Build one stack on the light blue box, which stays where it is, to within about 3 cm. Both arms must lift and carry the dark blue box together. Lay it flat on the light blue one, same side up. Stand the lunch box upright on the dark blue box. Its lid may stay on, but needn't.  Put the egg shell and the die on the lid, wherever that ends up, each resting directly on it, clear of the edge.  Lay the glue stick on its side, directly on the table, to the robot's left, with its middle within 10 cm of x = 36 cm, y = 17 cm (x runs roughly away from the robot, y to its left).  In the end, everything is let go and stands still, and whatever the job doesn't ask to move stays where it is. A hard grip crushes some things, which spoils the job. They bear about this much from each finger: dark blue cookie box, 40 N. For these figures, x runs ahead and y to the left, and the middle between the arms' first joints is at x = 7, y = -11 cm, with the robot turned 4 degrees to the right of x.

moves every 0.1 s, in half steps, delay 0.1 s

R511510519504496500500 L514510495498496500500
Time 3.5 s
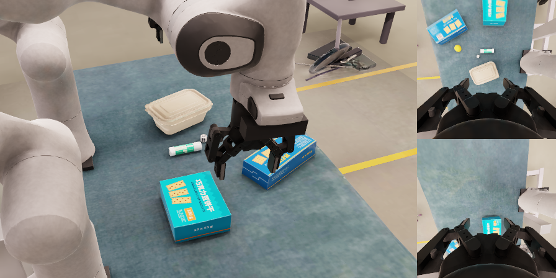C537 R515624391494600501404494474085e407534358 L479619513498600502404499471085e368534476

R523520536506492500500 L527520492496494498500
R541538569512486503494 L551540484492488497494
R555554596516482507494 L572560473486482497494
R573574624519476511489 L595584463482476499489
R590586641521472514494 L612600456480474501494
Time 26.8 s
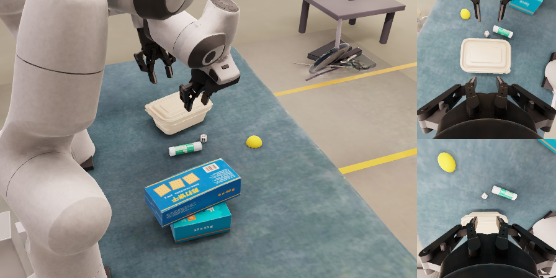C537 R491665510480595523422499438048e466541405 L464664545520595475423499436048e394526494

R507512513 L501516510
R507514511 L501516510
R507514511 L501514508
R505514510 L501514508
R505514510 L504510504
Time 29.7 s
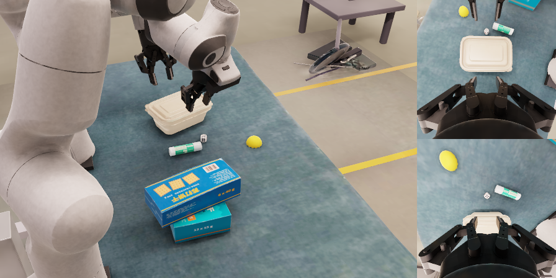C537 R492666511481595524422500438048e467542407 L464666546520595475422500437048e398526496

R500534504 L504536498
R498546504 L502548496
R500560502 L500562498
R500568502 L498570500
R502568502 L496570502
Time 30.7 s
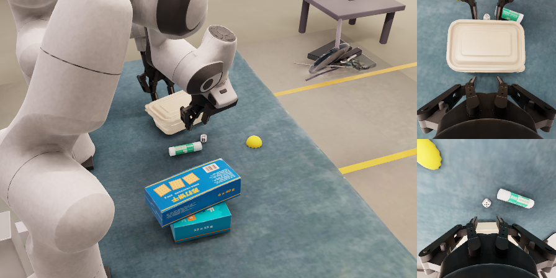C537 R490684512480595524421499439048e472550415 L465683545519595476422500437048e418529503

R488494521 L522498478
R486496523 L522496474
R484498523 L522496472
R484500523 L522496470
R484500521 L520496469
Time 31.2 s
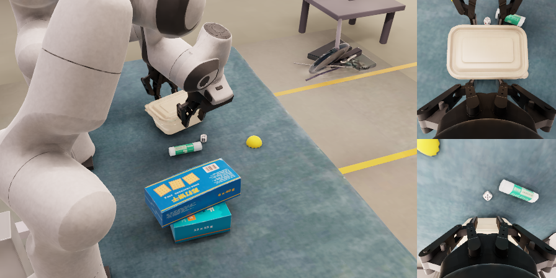C537 R488683516481595524422500438048e471551416 L468683543519595476421500438048e420529503

R482500523 L521496463
R480498523 L519496463
R478498520 L517496461
R478498520 L515496461
R478498520 L515496461
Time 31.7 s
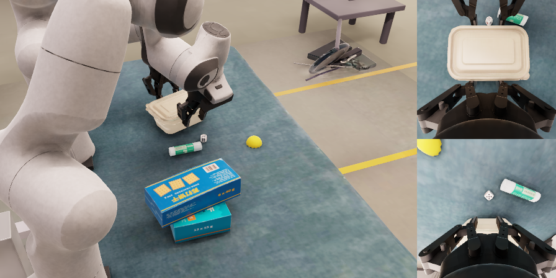C537 R488683517482595524421501438048e471551417 L469683543520596478421502438048e420529503

R478498520 L515496461
R476498520 L515496461
R476498520 L515496461
R476498520 L515496461
R474496524 L517494457
R472494526 L519492453
R472480526 L519476453
R472464526 L519462453
R472426526 L517422453
R470388524 L520384451494500498500
R473344512 L520340439492498493500
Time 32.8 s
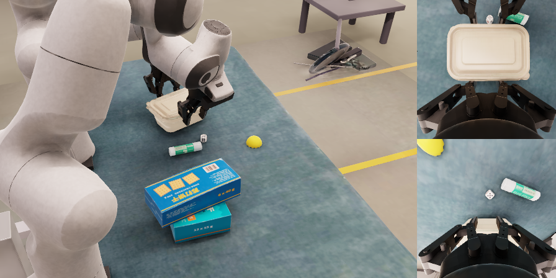C537 R489680518482596523421500439048e469549415 L469680545515597480421499438048e414529500

R470314498 L518312423491498489500
R475316456 L525314383491500489500
R480334420502500502500 L531332350495502492500
R485384381502504504500 L536384312496504496500
R482428358504504506500 L535432290500506500500
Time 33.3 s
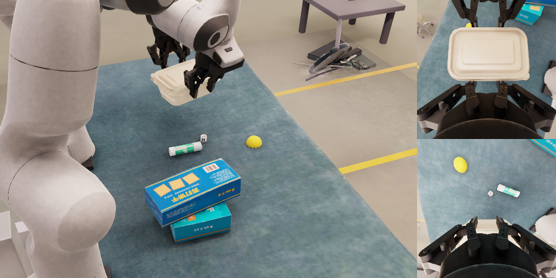C537 R497653509485596522421501439048e461538402 L477651535521595476421502438048e389527490

R479462348505504508500 L530472282500506504500
R479476346508504507500 L528492277498506504500
R477478348508504507500 L524498279498506502500
R475476352510504505500 L522498283498506500500
R468472355510504505500 L516494287
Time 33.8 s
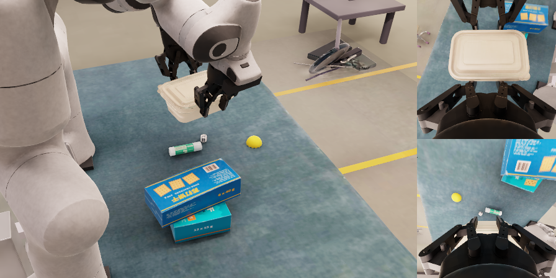C537 R503651479484596521418499442048e451530386 L484648506518595475419500441048e378529484

R462470359510504503500 L509490288498506500500
R456468362510504503500 L501488292
R450468364512504503500 L497486293500506498500e474508498
R446468366512504503500 L491486295e482506495
R442468367512504503500 L487486295500506498500
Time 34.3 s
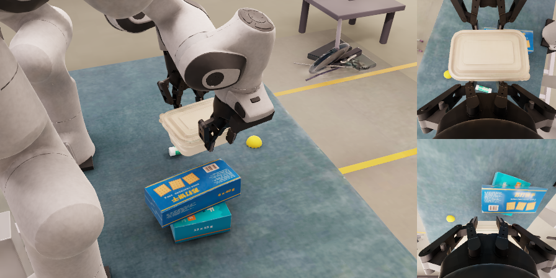C537 R505651442484597521416498445048e436527370 L488649470517595474417499445048e377530485

R440480381512504501500 L484498308
R442490393510502501500 L485508320
R449510434508500499500 L492528363
R456526471506500498500 L497542398
R464532501506498500500 L505546430
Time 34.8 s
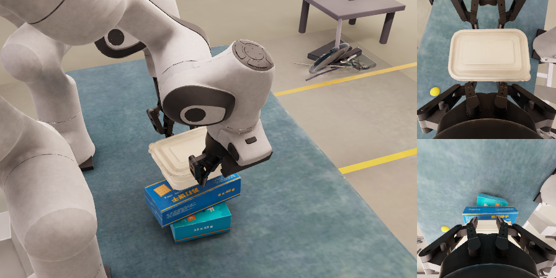C537 R501654419484596524415499448048e423529360 L485653447518595475416501446048e381529484

R468536520506498500500 L508546446
R470524526506498502500 L513526455
R472518530506498504500 L517506459
R470512530506500506500 L519490461
R470510530508500507500 L517484463
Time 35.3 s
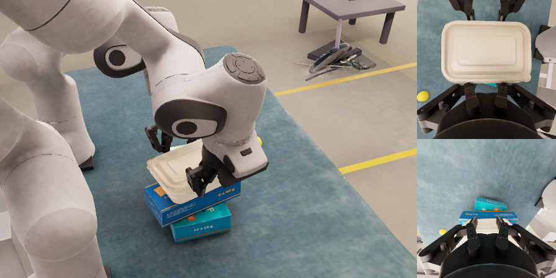C537 R501657418487596523415501447048e423529360 L483660445515596475416500446048e391527483

R468510530507500509500 L517484465
R468510530507500509500 L517484465
R468510530505500508500 L517484465
R468510530505500508500 L517484465
R479510515505500508500 L505486480500504506500
R490510499505500508500 L496486498503506514500
R504508478505500508500 L484482521505508520500
R517506459506500506500 L473480546508506525500
R521482457504500506500 L470458560509500519500
R519460457 L473436566511496513500
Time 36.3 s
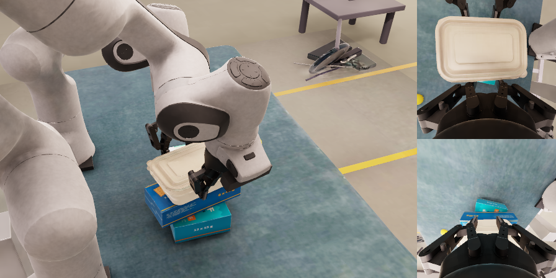C537 R503657415486596526415502448048e423529360 L481659446503597474413490451048e389527482

R526422478498500502500 L484444585521464510507
R532390494494502500500 L490464606533436510507
R558392534488508493510 L497508624539412511514
R577408568485512491510 L498546634541400513508
R591448597479512490517 L498572640537394517515
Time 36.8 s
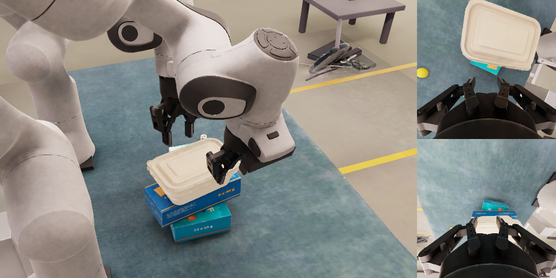C537 R514640418489597523413503450058e424529362 L482655459501599486437490423062e385528479

R600488612476512494508 L500586640533392518508e594492453
R611520622474512498514 L504594635524392522515e632488480
R625536627476514498507 L507596629518392523508
R631540630476514500514 L510602617510398527513
R633536630478514498508 L515606603504404530506
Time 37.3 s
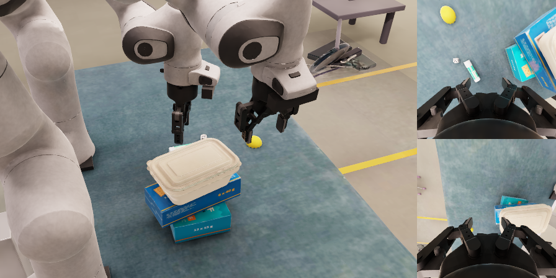C537 R533637440499600509410503457073e441528373 L482670482493600499500499400078e402528476

R620542615482512499512 L517604569498430524507
R603548600486512501505 L515602539497454516500
R564554563490508503500 L511584513497474510500
R532556532492506505500 L506564502500484506500
R507536511496502504500 L502534506502490502500
